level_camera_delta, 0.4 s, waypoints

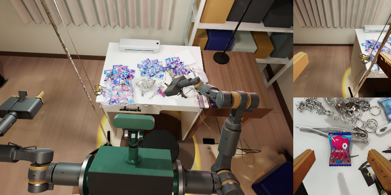R 148 1018 695, -49 81 33, 57 0 82, 54. L -524 727 464, 5 36 93, 100 -1 -5, 72. Camera 1091, 1 85 52, 100 -2 0

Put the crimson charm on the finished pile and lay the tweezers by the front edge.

R483559508500498500499 L500500500
